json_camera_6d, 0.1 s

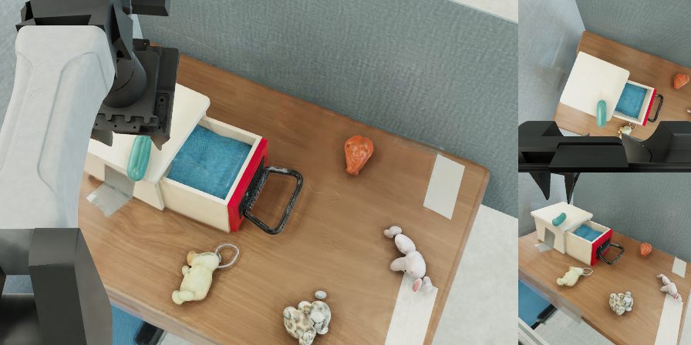R -146 -36 764, 4 17 99, 100 8 -5, 56. Camera 846, 0 -47 -88
{"arm": {"position": [-0.146, -0.036, 0.764], "rotation": [0.087, -0.983, 0.163, 0.996, 0.080, -0.050], "gripper": 0.056}}

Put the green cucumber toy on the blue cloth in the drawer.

{"arm": {"position": [-0.149, -0.037, 0.783], "rotation": [0.090, -0.983, 0.159, 0.995, 0.083, -0.051], "gripper": 0.056}}
